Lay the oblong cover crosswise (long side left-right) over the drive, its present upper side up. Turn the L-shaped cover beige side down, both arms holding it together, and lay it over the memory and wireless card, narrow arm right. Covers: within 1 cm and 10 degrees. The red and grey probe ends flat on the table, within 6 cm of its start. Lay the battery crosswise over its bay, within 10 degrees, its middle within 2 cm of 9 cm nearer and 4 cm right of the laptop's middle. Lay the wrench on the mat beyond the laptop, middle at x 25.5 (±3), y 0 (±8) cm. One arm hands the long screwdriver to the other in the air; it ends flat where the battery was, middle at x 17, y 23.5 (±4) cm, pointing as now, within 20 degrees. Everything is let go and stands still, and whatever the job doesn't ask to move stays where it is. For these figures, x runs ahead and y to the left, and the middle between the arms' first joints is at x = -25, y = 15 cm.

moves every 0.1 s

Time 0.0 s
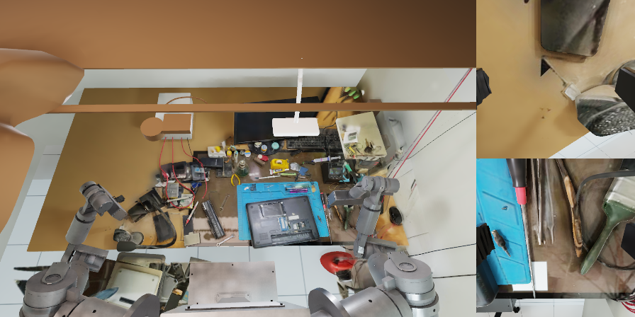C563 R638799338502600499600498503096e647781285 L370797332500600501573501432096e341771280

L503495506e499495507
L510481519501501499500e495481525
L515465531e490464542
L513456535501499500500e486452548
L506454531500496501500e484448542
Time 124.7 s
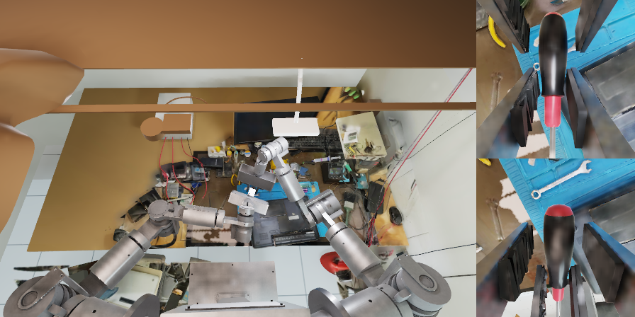C563 R528786353490599488594505468039e586748313 L526785345511588546594505467020e438727310

R500500500500500500505
hold
hold
hold
R502495502500500500538
R505489503500500500538
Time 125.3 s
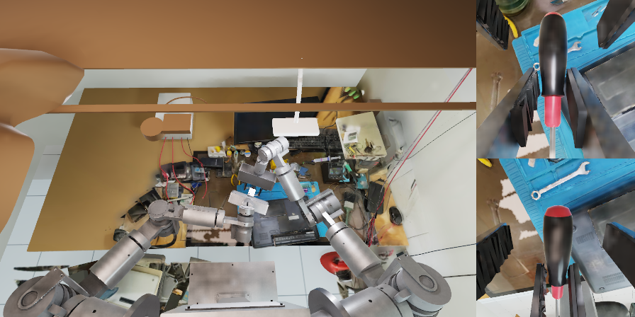C563 R528785353491599488594505468068e586748314 L526785345511588546594505467020e438727310

R505488504500500500512
R505488504
R505488504
R505488504e496495500
R505488504e495496500
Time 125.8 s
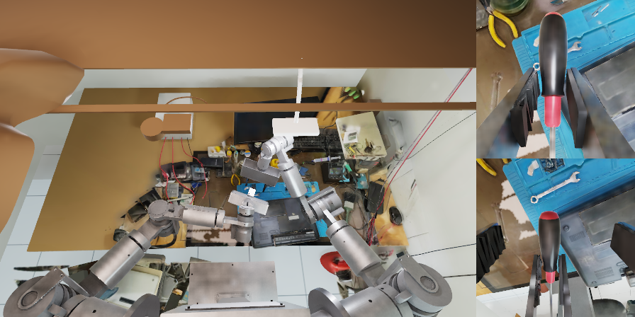C563 R532778356491599488594505467080e586745316 L526785345511588546594505467020e438727310

R503490502
R502495501
hold
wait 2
L498502502501499499490e497501502
L491506508503497498490e491503505
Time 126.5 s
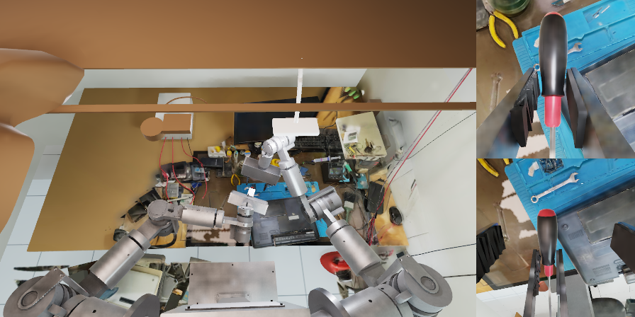C563 R532776356491599488594505468080e585744316 L525786346511587547595505468020e436728311

L481511515504493498490e484505509
L472516518505490497490e479507511
L465520519507489496490e472508514
L460525519507489496490e468509514
L455529516506489496490e465509514
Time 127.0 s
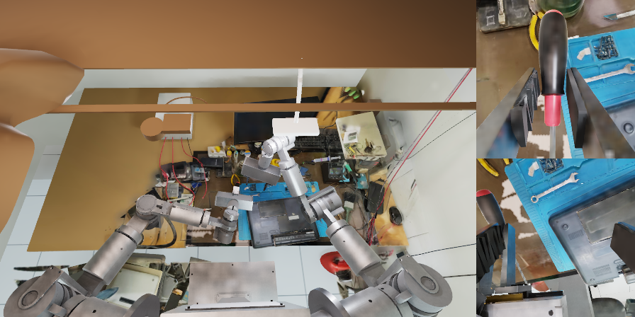C563 R532776356491599488594505468080e585744316 L510795355508581558599501486020e424731317

L454530510505489495490e464509513
L455530506504490495490e465508511
L457529502502492495490e466507509
L463525499501493496490e470506507
L471519497500495497490e479505504
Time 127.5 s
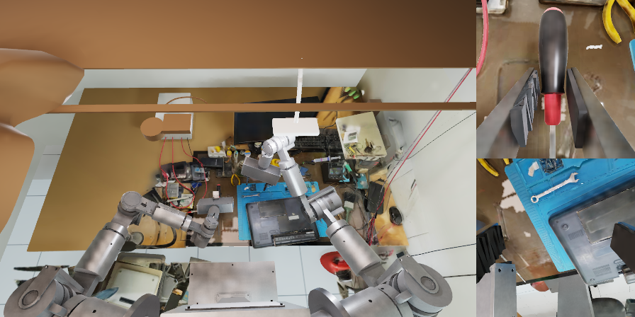C563 R532776356490599488594505468080e585744316 L485811356504576564599491504020e405735322

L483511497500497498490e486502502
L494504500e495501501
hold
hold
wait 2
L500506499498501500490
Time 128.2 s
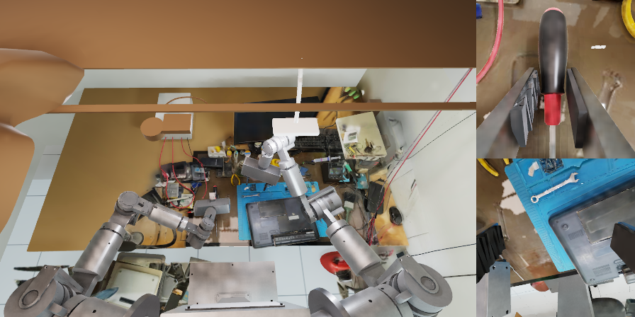C563 R532776356490599488594505468080e585744316 L482813356504577564599490506020e402736322

L500511498496501500490
L500508499
L500504500
hold
hold
